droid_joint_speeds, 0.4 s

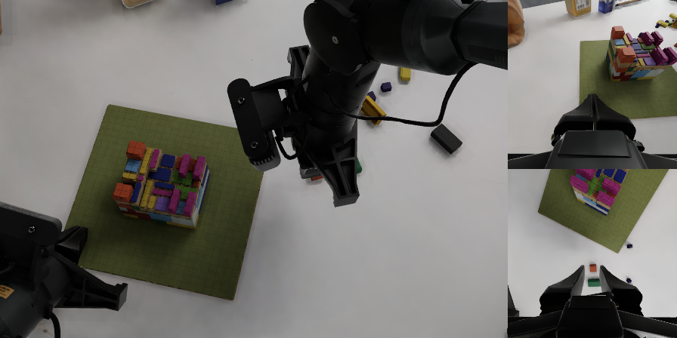R joints 44 106 -60 9 47 -67, 276 -119 56, -1 11 -99, 100 -3 -1, 26. L joints -32 103 -15 1 -43 2, 271 132 13, 62 -40 -68, -54 -84 0, 0. Camera 8 -3 688, 39 -9 -92, -27 -96 -2

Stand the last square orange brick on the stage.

[-0.07, 0.03, 0.09, 0.04, -0.11, -0.17, 0.73, -0.01, 0.00, 0.01, -0.01, 0.00, 0.00, 1.00]
